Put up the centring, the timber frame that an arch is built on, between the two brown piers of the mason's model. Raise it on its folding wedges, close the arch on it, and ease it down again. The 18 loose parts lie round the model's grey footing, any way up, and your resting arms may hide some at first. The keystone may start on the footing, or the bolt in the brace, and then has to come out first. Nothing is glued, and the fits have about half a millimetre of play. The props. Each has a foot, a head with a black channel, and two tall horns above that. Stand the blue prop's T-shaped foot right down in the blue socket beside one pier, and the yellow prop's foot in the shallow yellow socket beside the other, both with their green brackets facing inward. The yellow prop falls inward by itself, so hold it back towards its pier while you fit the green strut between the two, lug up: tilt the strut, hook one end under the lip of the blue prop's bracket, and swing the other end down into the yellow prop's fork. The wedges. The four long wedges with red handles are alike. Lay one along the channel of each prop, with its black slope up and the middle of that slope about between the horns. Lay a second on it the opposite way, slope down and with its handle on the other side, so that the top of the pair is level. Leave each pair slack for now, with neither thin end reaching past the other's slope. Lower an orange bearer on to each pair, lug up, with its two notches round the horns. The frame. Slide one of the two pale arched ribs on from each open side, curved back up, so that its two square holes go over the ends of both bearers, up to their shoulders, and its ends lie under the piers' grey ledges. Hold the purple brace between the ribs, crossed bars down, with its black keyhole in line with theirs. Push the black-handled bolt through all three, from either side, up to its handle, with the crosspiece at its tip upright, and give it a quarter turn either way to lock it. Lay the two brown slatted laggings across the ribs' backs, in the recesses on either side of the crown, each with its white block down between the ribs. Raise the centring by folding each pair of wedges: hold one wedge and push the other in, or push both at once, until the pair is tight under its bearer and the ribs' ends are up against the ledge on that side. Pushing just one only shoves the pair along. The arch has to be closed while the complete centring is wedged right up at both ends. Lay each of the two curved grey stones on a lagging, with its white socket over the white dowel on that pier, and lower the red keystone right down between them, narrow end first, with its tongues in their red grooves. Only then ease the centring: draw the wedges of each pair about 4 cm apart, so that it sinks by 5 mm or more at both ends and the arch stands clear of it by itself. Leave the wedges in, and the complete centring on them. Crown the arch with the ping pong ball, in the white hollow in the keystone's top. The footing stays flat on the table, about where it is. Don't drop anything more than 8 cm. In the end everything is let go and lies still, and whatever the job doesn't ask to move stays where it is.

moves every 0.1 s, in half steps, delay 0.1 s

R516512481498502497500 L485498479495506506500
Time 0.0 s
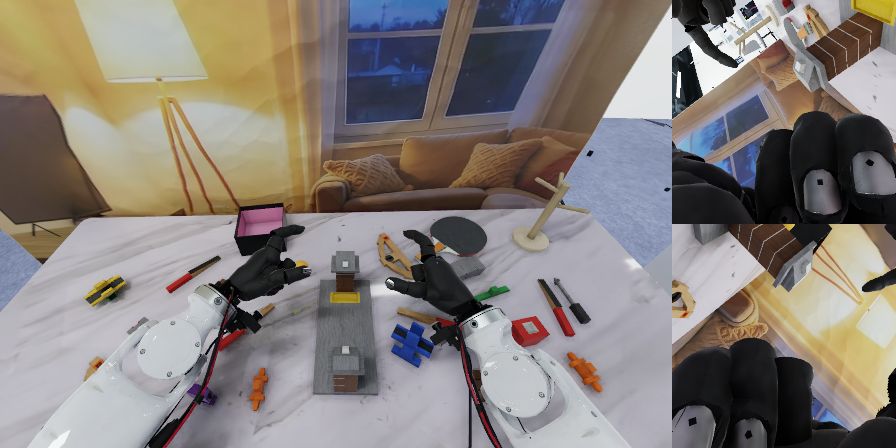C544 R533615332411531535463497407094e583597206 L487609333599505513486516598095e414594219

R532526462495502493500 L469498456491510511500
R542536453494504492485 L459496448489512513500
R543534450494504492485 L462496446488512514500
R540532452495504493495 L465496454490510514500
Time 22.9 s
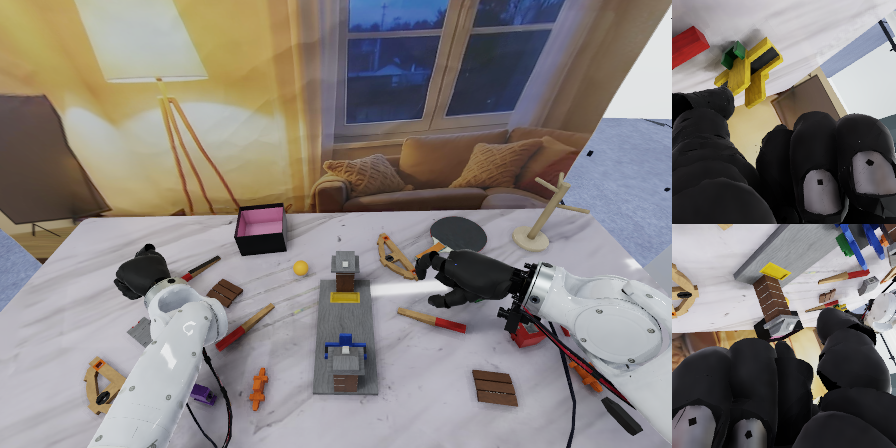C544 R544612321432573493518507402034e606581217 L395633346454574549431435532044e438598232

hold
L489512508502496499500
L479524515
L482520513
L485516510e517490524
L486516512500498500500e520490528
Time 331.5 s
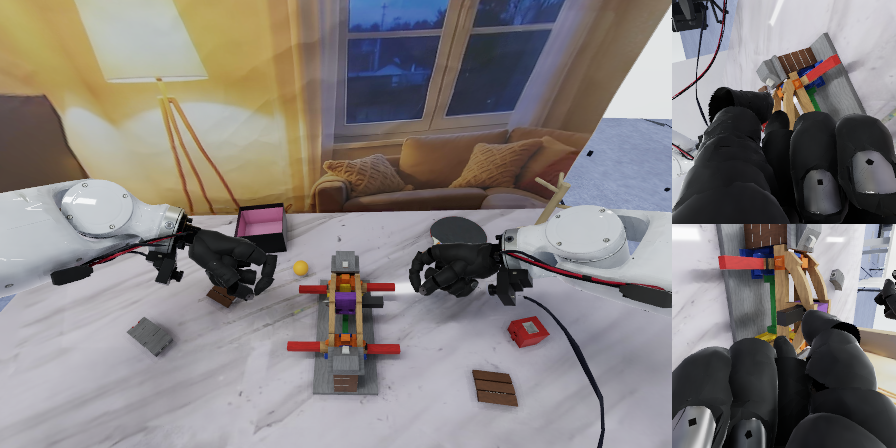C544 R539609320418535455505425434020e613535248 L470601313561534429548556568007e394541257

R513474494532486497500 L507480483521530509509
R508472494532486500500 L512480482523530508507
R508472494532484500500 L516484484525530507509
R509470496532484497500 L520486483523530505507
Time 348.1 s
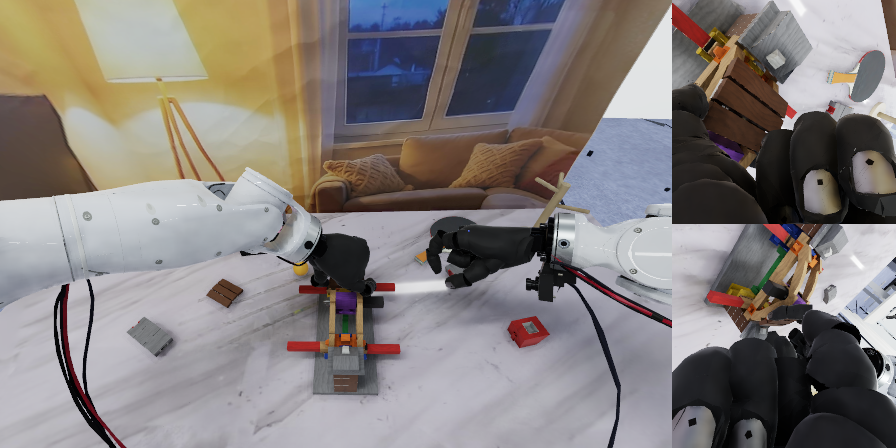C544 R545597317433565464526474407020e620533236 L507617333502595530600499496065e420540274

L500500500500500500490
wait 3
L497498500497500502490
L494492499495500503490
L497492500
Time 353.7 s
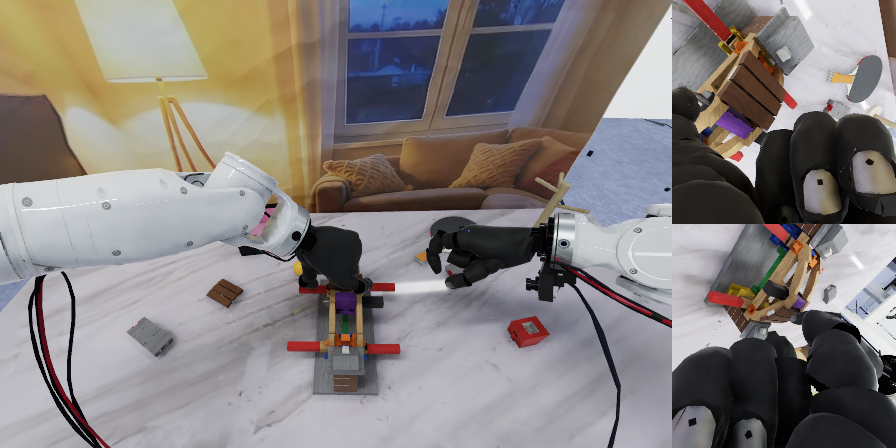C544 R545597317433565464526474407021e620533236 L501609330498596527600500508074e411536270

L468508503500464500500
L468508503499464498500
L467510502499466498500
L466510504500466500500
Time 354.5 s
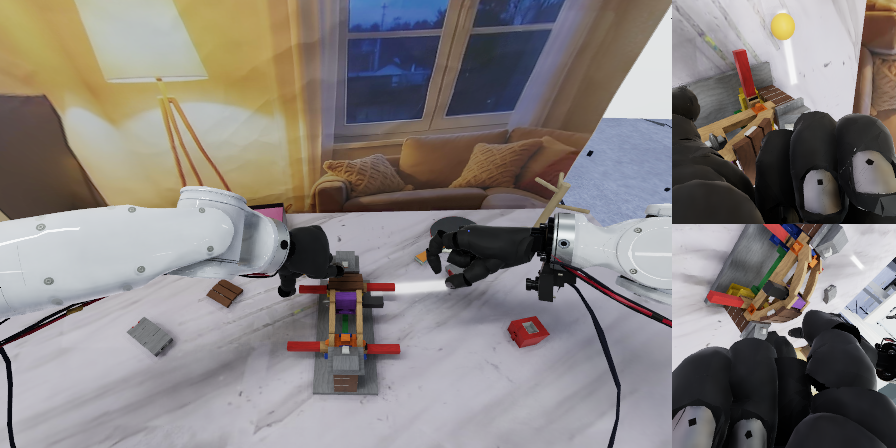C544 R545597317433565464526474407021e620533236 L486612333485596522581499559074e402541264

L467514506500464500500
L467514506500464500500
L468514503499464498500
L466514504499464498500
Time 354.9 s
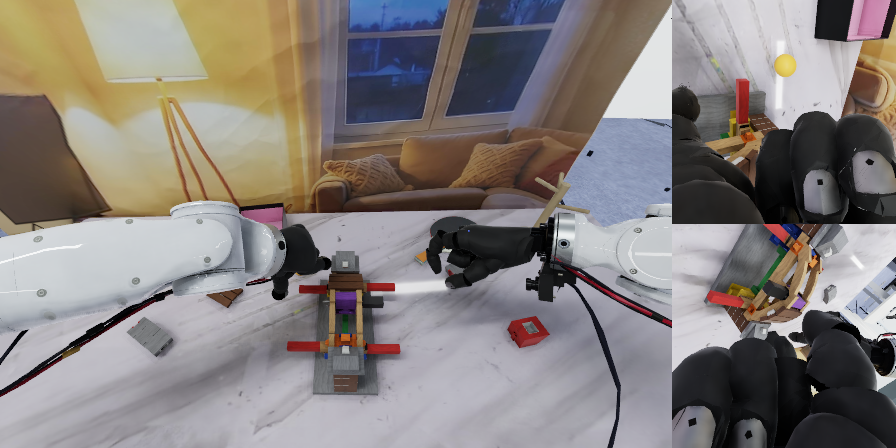C544 R545597317433565464526474407021e620533236 L479614335479596517561499579074e401543263

L467516506500466500500
L467516506500464500500
L472516505499464498500
L470516506499464498500
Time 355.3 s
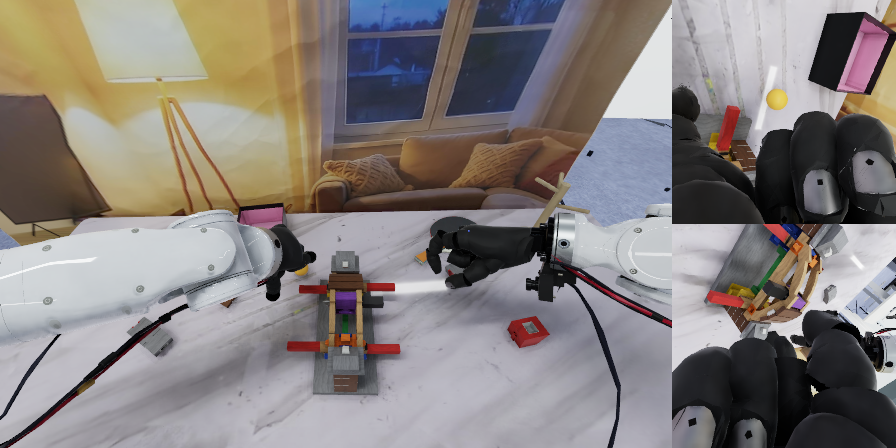C544 R545597317433565464526474407021e620533236 L472617336476596512541499591074e402545263

L470516506500464500500
L470516506500464500500
L470516506499464498500
L469516508499464498505e518502512
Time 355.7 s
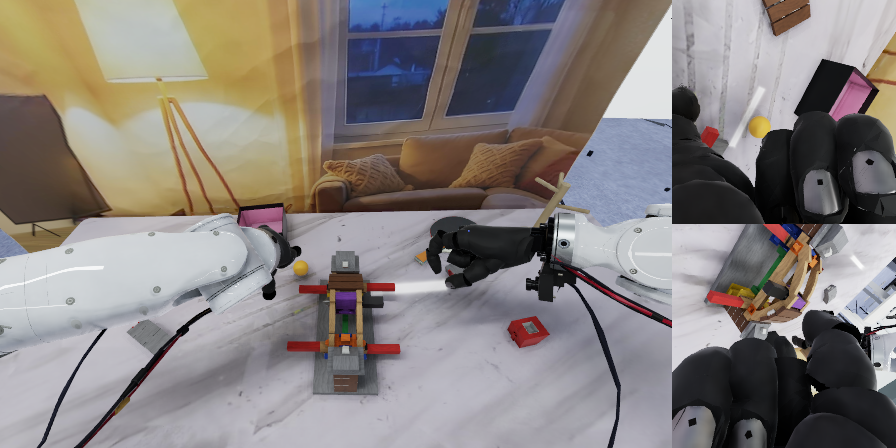C544 R545597317433565464526474407021e620533236 L465619338474596505515499599074e404547264

L468516510500464500505e519502513
L466516512500464503500
L468516510500464500500
L470518509500464500500
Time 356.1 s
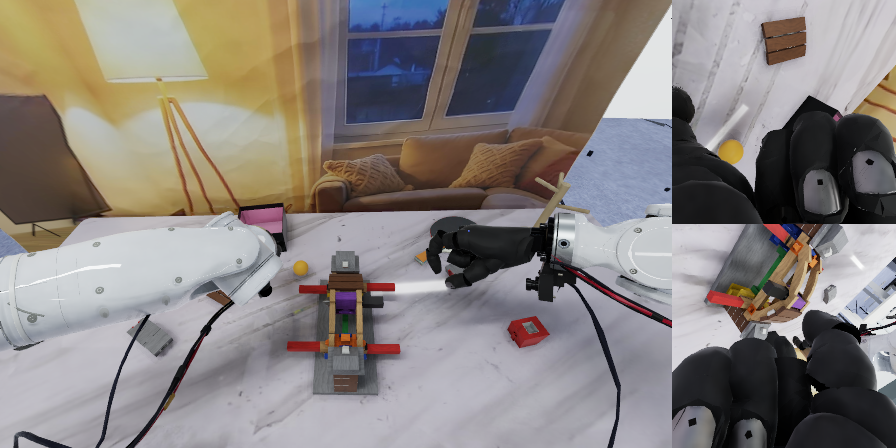C544 R545597317433565464526474407021e620533236 L458622340474597498488499599078e408548266

L469518508500464500500
L469518508499464498500
L467518509499464498500
L468520510500462500500
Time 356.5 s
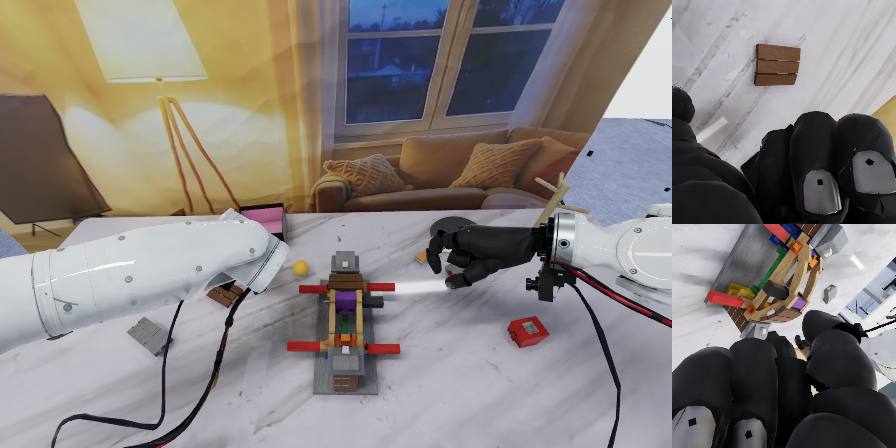C544 R545597317433565464526474407021e620533236 L451625341476597491462499592078e412551268

L468520510500462500500
L468520510500464500500
L467520509500464500500
L467522509500462500500
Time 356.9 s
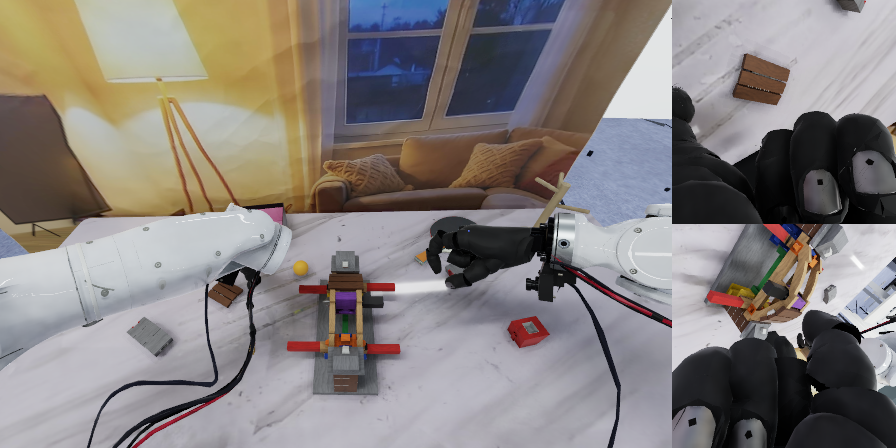C544 R545597317433565464526474407021e620533236 L443629343480597485438499578078e418553270

L467522509500462500500
L481514504500478500500
L485514503500482500500
L483516504500478500500e529522499
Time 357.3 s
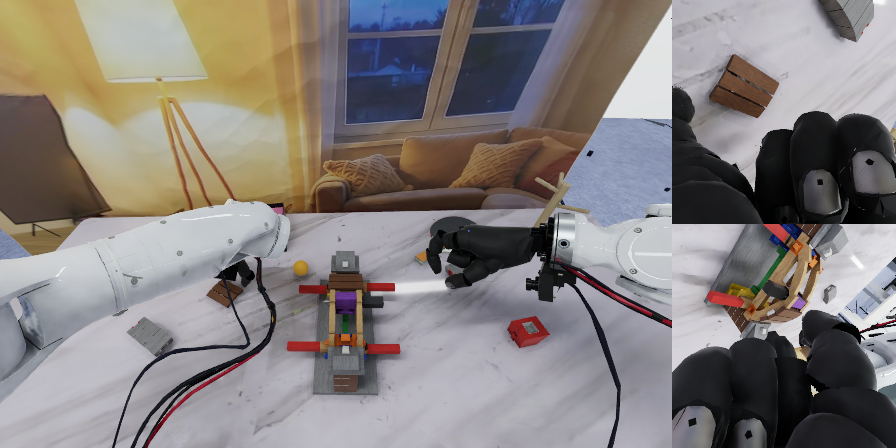C544 R545597317433565464526474407021e620533236 L438632345484597481423499563078e424555271

L481516504498478501500e529524499
L490516500499486498500
L494512499500492500500
L494514499
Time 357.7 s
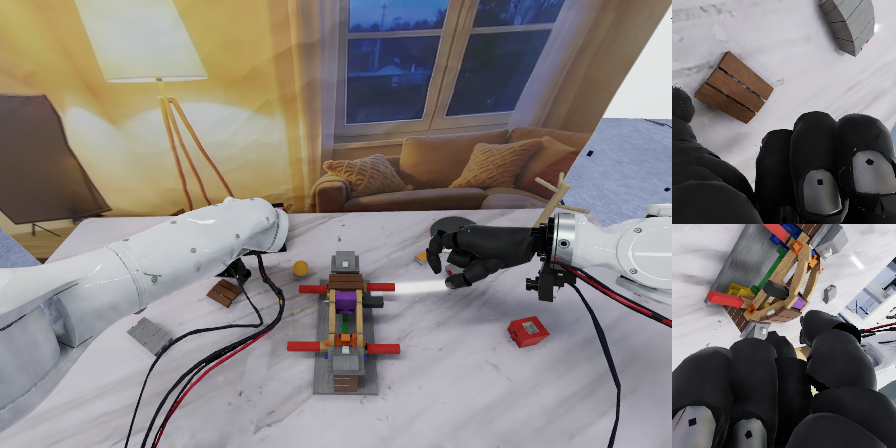C544 R545597317433565464526474407021e620533236 L434635345486597479416500554078e428558271

L496516498500496500500
L495516496499494498500
L496516498500494500500
L499510498
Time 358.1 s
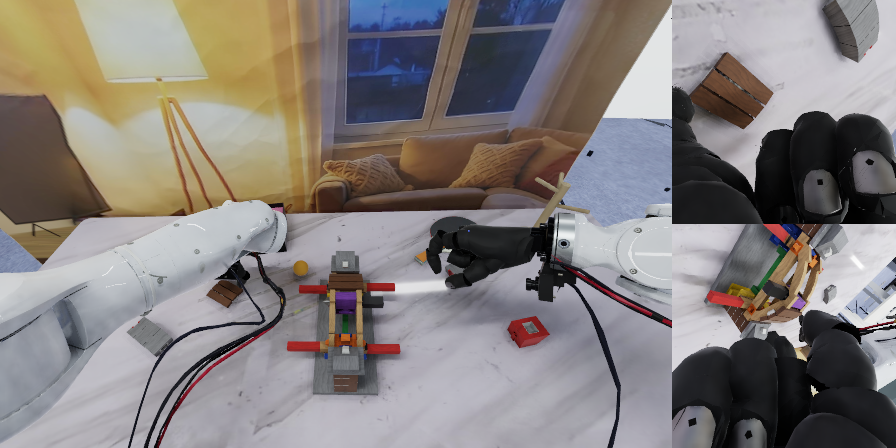C544 R545597317433565464526474407021e620533236 L433637345487597478413499550078e430559271

L503506498
hold
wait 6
L495518493
L493534490
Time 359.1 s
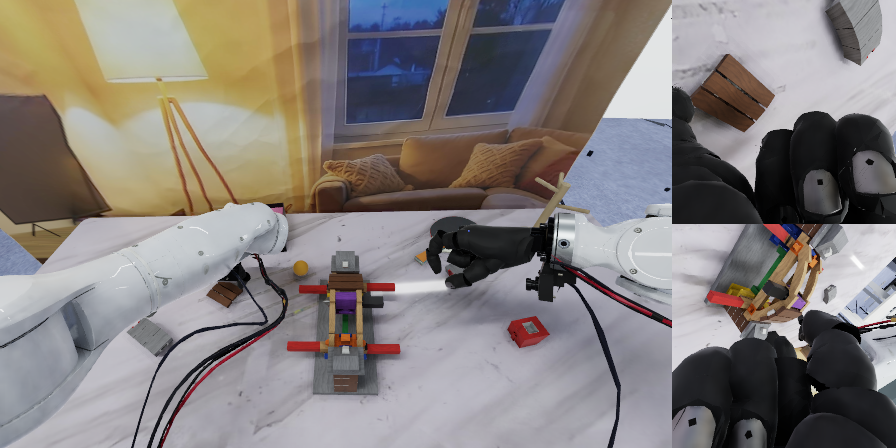C544 R545597317433565464526474407021e620533236 L433639345487597479413499550078e431561271

L494530487
L496524491
L497522495500500497500
L497522492
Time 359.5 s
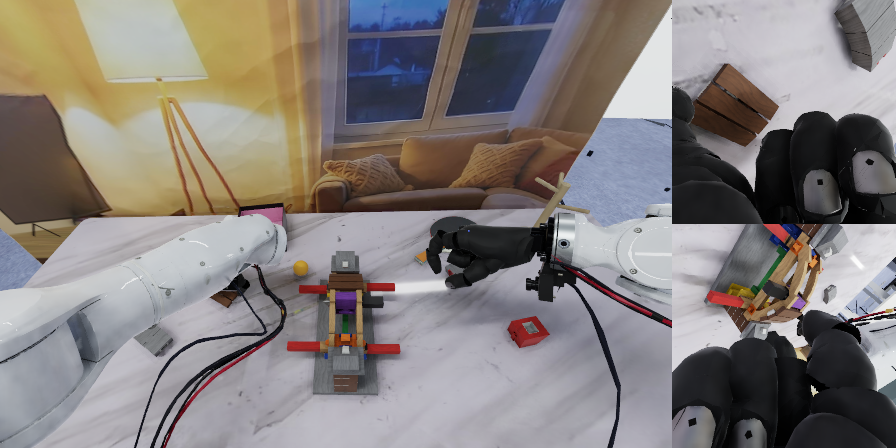C544 R545597317433565464526474407021e620533236 L432645344487597479413499550078e432564269

L497518492
L495516493
L497516495e506520491
L500510497e506518491
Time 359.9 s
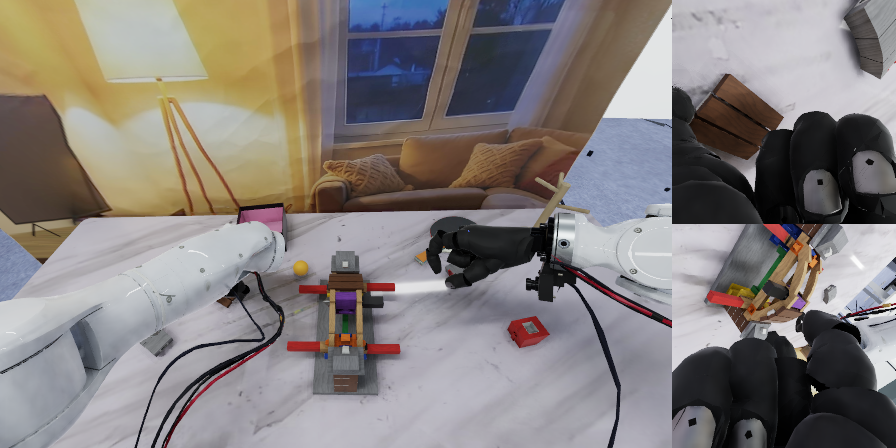C544 R545597317433565464526474407021e620533236 L431647343487597479413499550078e432565268

L504514492
L499512496
L498510497
L500504497498502501490
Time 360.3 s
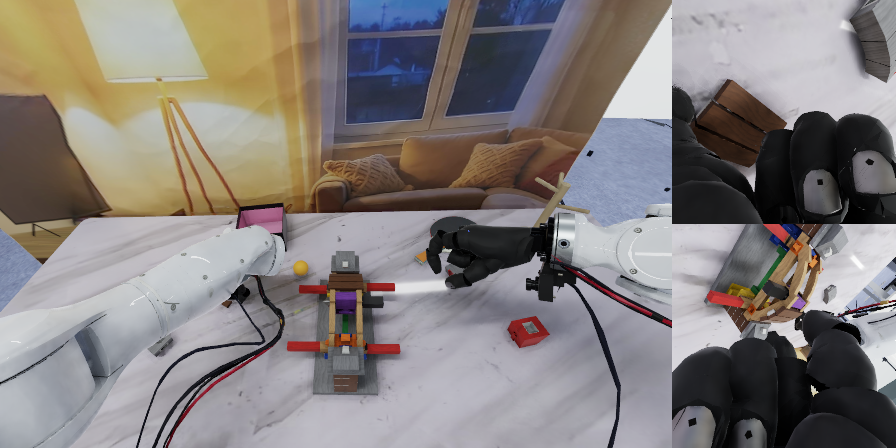C544 R545597317433565464526474407021e620533236 L431650342487597479413500550078e433568267

L502502499500502500490
L500502500500500500488
L497502500500500500492
L500500500500500500460
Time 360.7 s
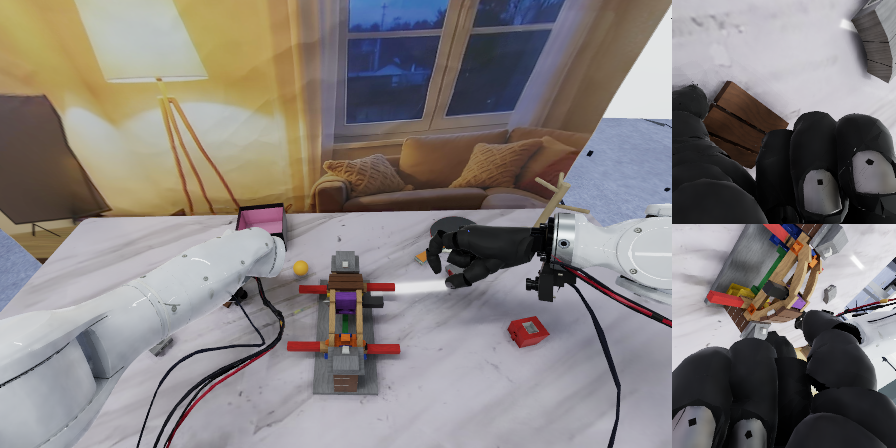C544 R545597317433565464526474407021e620533236 L431650342487597479414500550066e433568267

L500500500499500498460e504510495
L499500498499500498460e504510495
L504506495
hold
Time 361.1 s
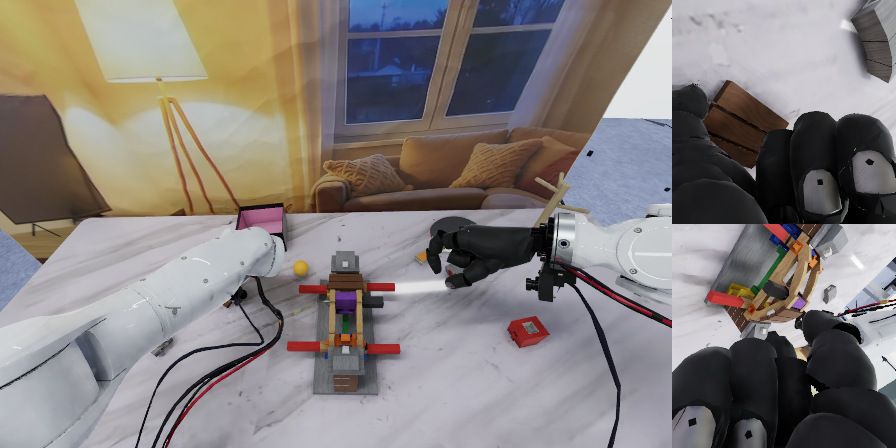C544 R545597317433565464526474407021e620533236 L431650342488597479413500550065e433569266

hold
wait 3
L505474497500504503490
L509446496500508503490
L519430499503522505490
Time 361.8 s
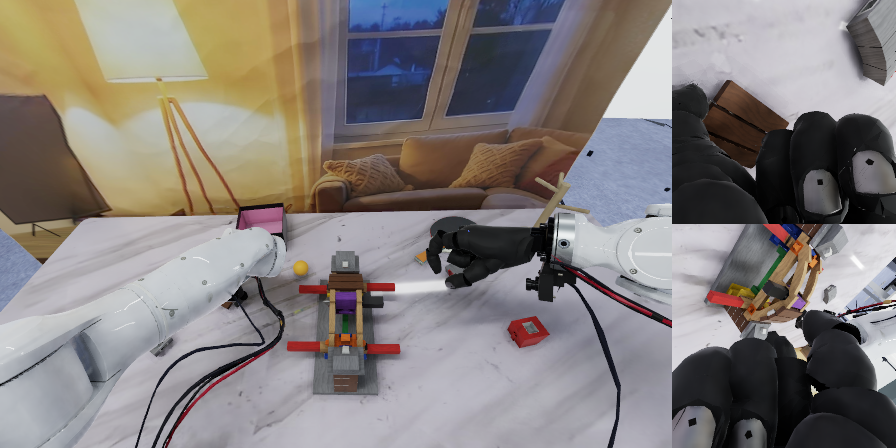C544 R545597317433565464526474407021e620533236 L432647341487597477414500551065e430568266

L528430495506534508490
L536440489503538508490
L536444489503538508490
L535448487504538509490
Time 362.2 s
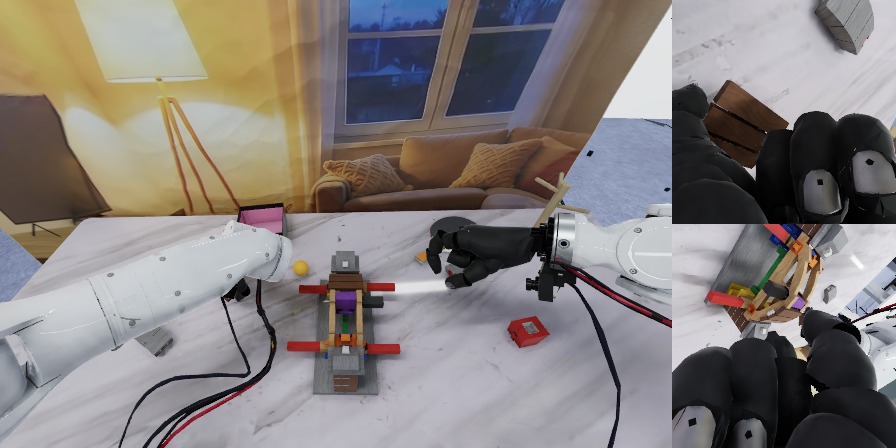C544 R545597317433565464526474407021e620533236 L438635339478596483428495569065e419563266

L535450487503538508490
L537454486503536508490e470490489
L535456487505536507490e473492490
L537464483502536506490
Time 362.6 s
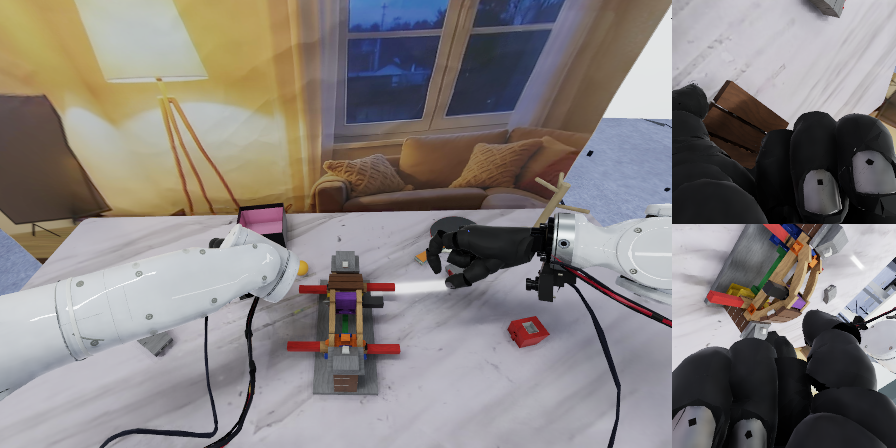C544 R545597317433565464526474407021e620533236 L446625336469595493450490586065e413559265

L534464486503536508490
L535464487503536508490
L534468486503536508490
L534470486504536509490
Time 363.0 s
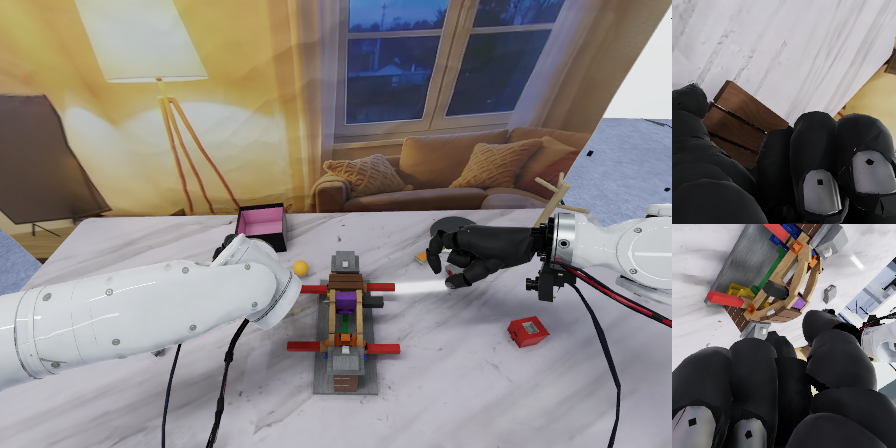C544 R545597317433565464526474407021e620533236 L455618333462593504478487597065e408556263

L534472486503536508490
L537474486503536508490
L534476486503536508490
L534478486503536508490
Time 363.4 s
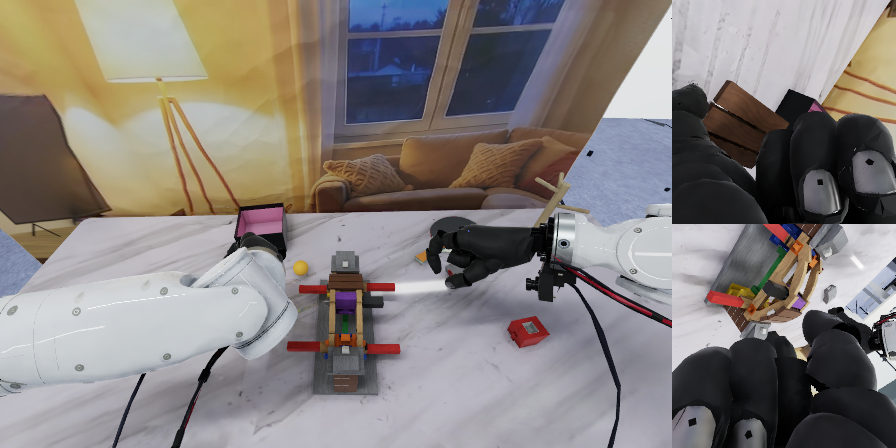C544 R545597317433565464526474407021e620533236 L461614330460590515502485599065e405554262

L532478487503536508490e483474497
L534478486503536508490e484472499
L532478487503536508490
L534482486503536508490
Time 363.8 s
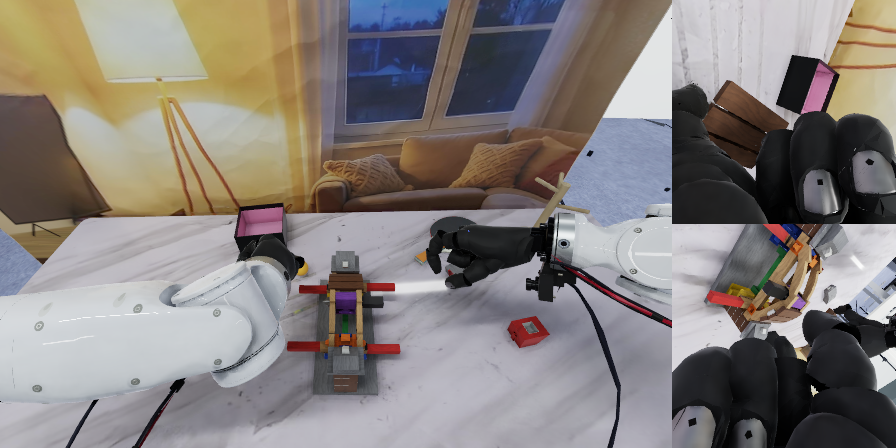C544 R545597317433565464526474407021e620533236 L469610327461588527529484594065e402550261

L532482487503534508490
L534484486503534508490
L532484487505536507490
L531486485503536508490
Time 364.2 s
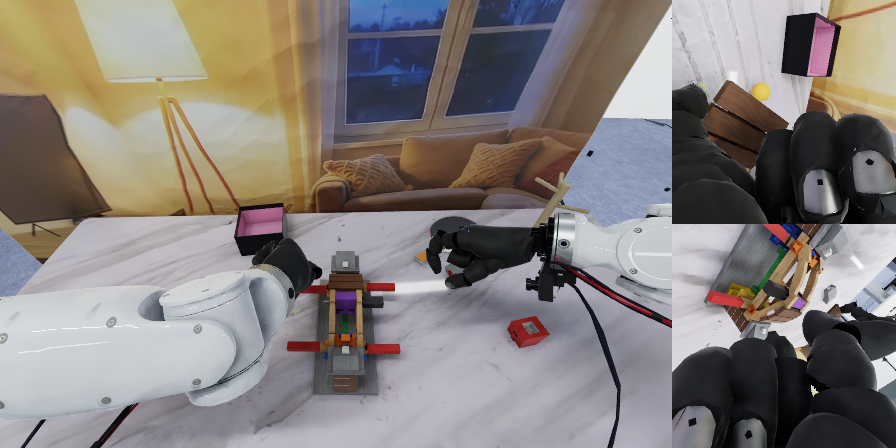C544 R545597317433565464526474407021e620533236 L478607324466585540557485581065e399547260

L530488486504534509490
L534488488506536508490
L532492487503536508490
L531494488503534508490
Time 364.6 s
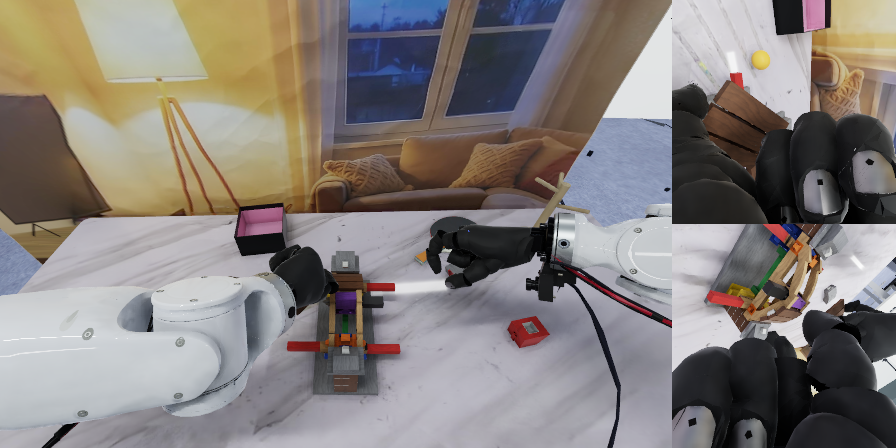C544 R545597317433565464526474407021e620533236 L485606321472582549575487565065e398544259

L534496488503534508490
L532500487503534508490
L532502490503534508490
L532506490503534508490
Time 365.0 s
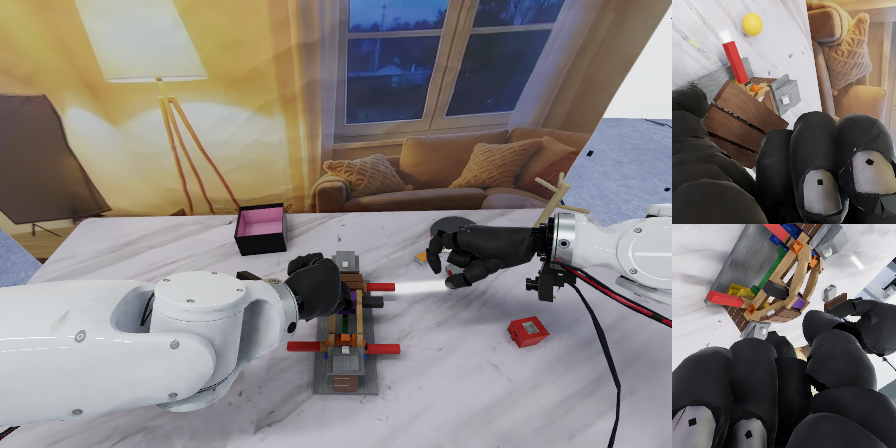C544 R545597317433565464526474407021e620533236 L492606318482580557590491542065e397542259

L533508491504536509490
L532514490504536509490
L532514490503534508490
L518510494501518504490
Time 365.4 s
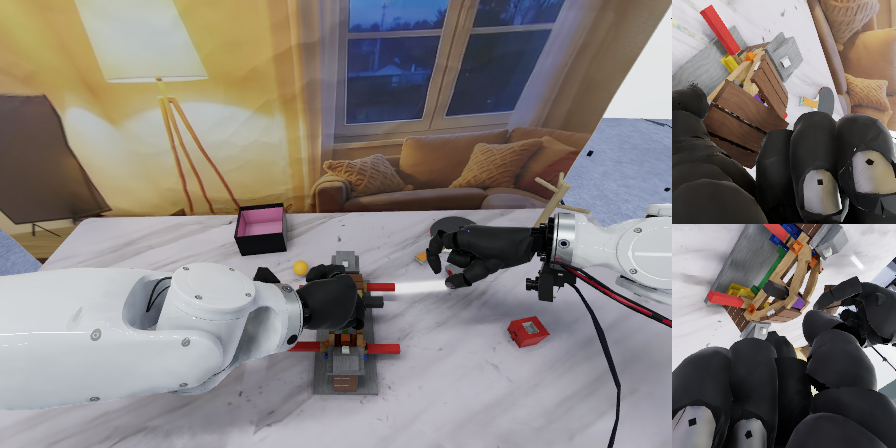C544 R545597317433565464526474407021e620533236 L499608315493578562599496517065e399540261

L514508500502514503490
L519512496503520505490
L518512494502520506490
L513508498501514504490
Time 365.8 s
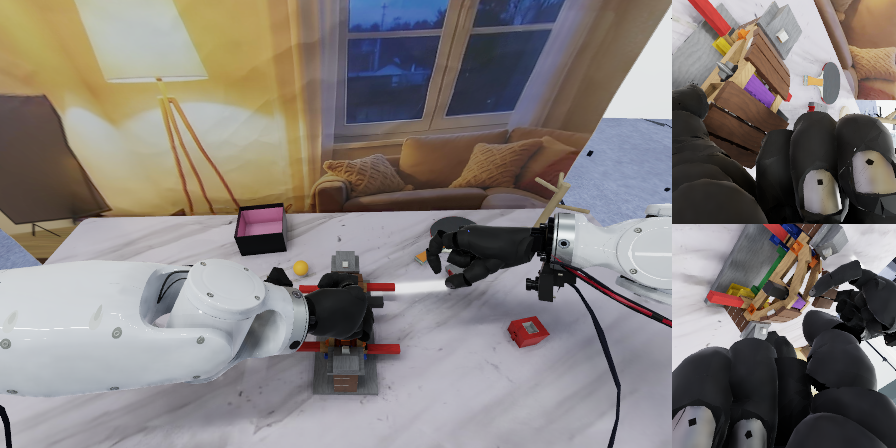C544 R545597317433565464526474407021e620533236 L504611313500578563600499501065e401539263

L507508503501508502490
L503510505
L503512505501504502490
L505514504
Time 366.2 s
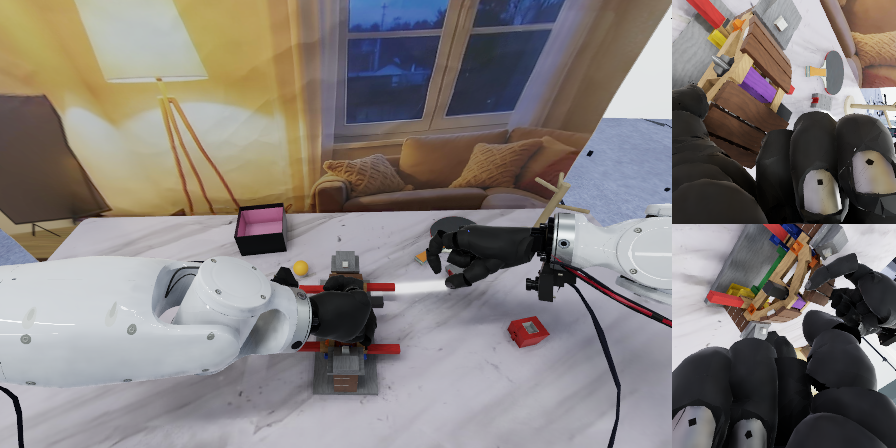C544 R545597317433565464526474407021e620533236 L505613314502578563600500497065e403539264

L503514505500504500490
L502508503
hold
hold
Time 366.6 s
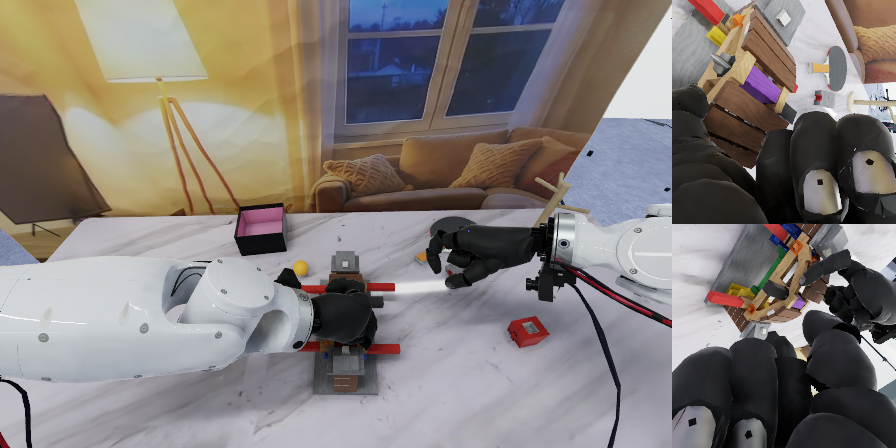C544 R545597317433565464526474407021e620533236 L506615314503578563600501495065e404540265

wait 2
L503500500498498501490
L502504503
L501504504
L500506503
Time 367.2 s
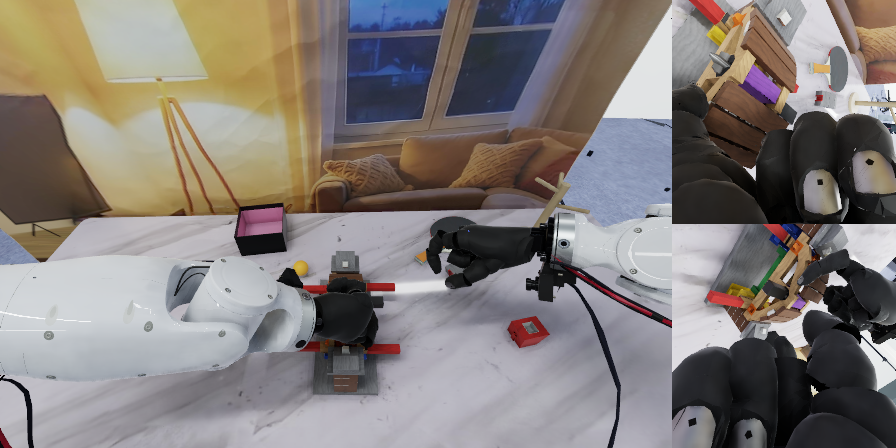C544 R545597317433565464526474407021e620533236 L506616315502578562600501495065e404540265

L501508504
L501512504
L499514506
L500512503
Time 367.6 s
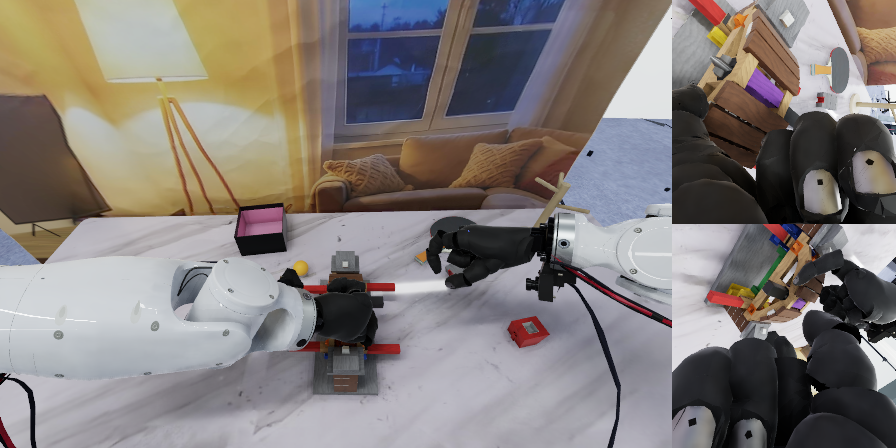C544 R545597317433565464526474407021e620533236 L506618316502578562600501495065e405541266

L500506503
hold
hold
hold
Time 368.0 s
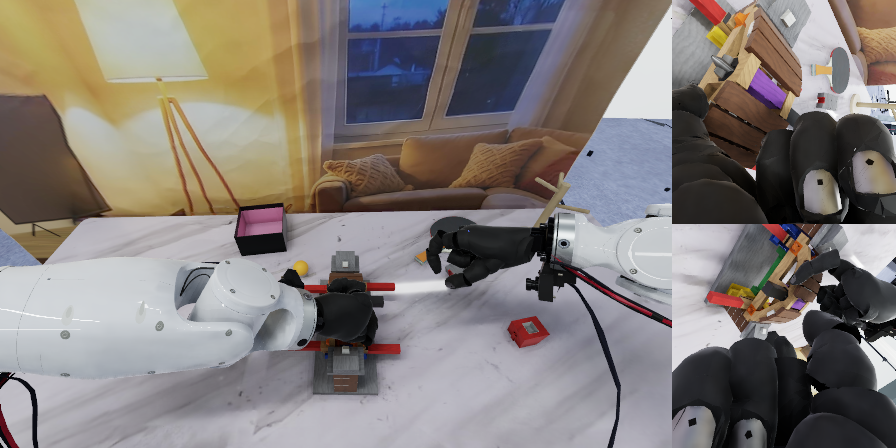C544 R545597317433565464526474407021e620533236 L506618316502578563600501495065e405541266

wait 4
L499502498500500500514
hold
hold
L497500500500500500493
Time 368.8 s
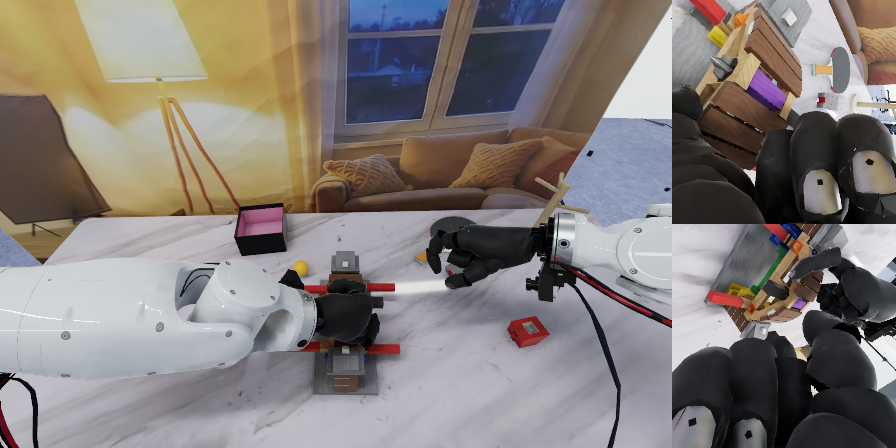C544 R545597317433565464526474407021e620533236 L506618316502578563600501495073e405541266

L498500501500500500491
hold
hold
hold
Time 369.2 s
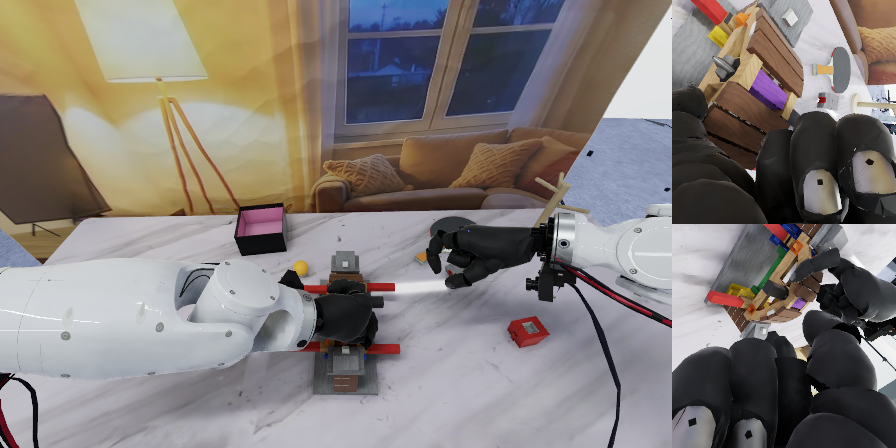C544 R545597317433565464526474407021e620533236 L506618316502578562600501495067e405541266

hold
L500500500500500500510
L500500500500500500510
L500500500500500500505
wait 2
